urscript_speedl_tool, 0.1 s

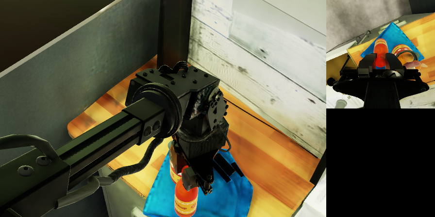R 33 487 294, 0 100 -1, -41 1 91, 15. Camera 621, 0 77 63, 100 0 0

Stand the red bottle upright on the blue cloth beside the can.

speedl(in_tool([-0.134, 0.018, 0.000, -0.03, 0.00, -0.05]), a=5)
rq_move(216)
